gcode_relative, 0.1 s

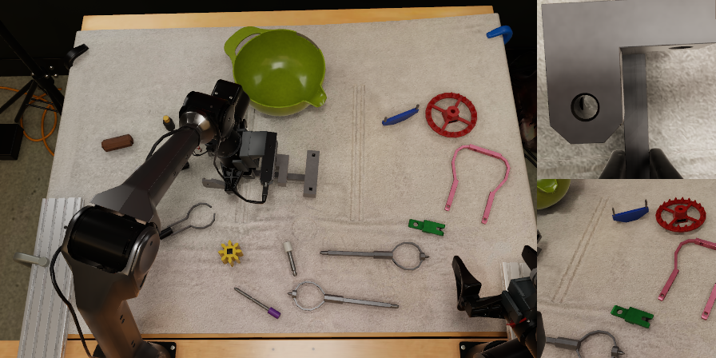R 136 -255 209, 85 19 -49, 16 -98 -11, 100. L 359 120 27, -3 -23 -97, -99 10 1, 12. Camera -33 17 968, 37 6 -93, 0 -100 -7

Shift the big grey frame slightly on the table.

T2 G91 G1 X-0.1 Y0.1 Z-2.9 A0.1 B-0.1 C0.0 S0.0
